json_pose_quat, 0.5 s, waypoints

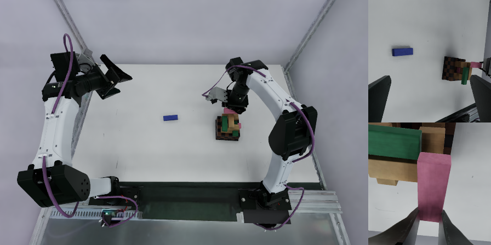R 357 -210 140, 2 8 -100, 100 -4 1, 23. L 366 264 299, 75 -42 -51, 11 -68 72, 92. Camera -103 13 852, 48 2 -88, 2 -100 -1
{"right": {"position": [0.357, -0.210, 0.140], "rotation": [0.022, -0.722, -0.691, -0.033], "gripper": 0.023}, "left": {"position": [0.366, 0.264, 0.299], "rotation": [0.338, 0.844, 0.209, 0.360], "gripper": 0.092}}

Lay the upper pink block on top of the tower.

{"right": {"position": [0.353, -0.210, 0.132], "rotation": [0.022, -0.721, -0.692, -0.028], "gripper": 0.013}, "left": {"rotation": [0.338, 0.844, 0.208, 0.360]}}
